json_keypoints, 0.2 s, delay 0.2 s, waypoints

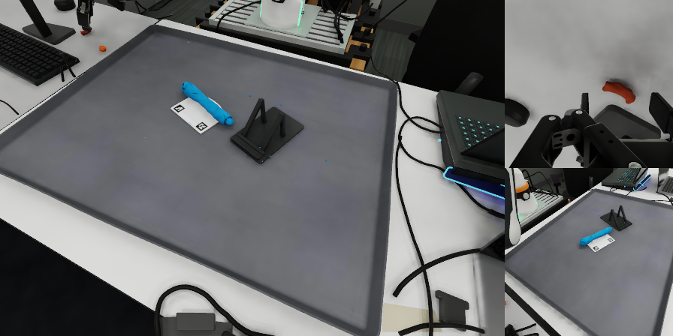R 373 -527 28, -1 -54 -84, 84 45 -30, 64. Camera 903 304 414, -52 -23 -83, -43 90 2
{"arm": {"points": [373.9, -461.9, 129.4, 337.6, -545.7, 40.8, 408.7, -507.4, 15.8]}}

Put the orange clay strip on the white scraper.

{"arm": {"points": [385.5, -471.1, 125.3, 340.8, -542.3, 30.0, 422.9, -529.1, 18.6]}}
